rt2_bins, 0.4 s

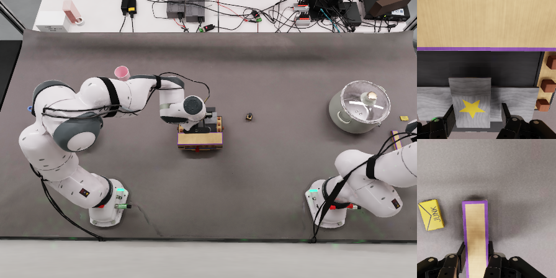R 175 -940 17, 0 0 -100, 3 100 0, 32. L 372 92 96, 32 0 -95, -4 100 -1, 64. Camera -154 26 1214, 34 1 -94, 1 -100 -1

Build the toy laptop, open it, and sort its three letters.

0 131 122 143 122 125 128 255 143 120 132 125 130 129 72
